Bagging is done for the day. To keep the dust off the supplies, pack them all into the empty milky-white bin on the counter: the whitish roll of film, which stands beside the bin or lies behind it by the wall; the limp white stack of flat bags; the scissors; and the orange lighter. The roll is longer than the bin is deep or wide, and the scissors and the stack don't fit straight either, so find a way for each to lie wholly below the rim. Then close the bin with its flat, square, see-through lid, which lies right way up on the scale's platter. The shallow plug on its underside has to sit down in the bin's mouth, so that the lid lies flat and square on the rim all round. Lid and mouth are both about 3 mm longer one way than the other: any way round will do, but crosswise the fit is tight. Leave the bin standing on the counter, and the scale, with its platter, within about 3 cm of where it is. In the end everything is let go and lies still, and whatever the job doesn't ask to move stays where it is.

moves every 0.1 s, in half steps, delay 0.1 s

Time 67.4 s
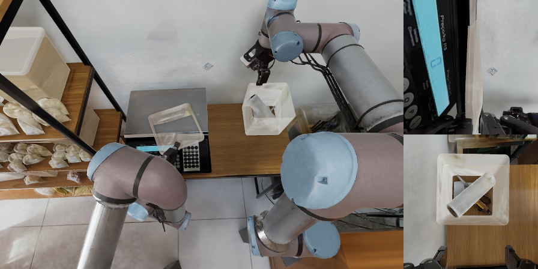C565 R561672391500600500502500400078 L479710336545501589501400501008

L500500500500500500492
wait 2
L500482500
L500464500
L508430500
L516400501500504500492
L558394508500508500492
L595396513500512500492
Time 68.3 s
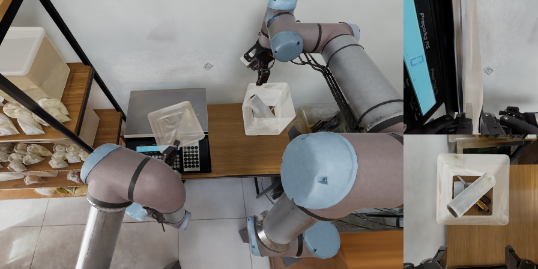C565 R561672391500600500502500400078 L480704336546501589501400501008

L637410518500516500492
L667424522500518500492
L685436526500520500492
L694442528500522500492
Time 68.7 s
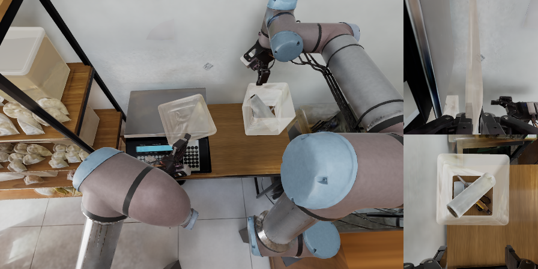C565 R561672391500600500502500400078 L494693338551502586501400501008

L700448531500522500492
L701452533500522498492
L702458540500520498492
L703462544500520498492
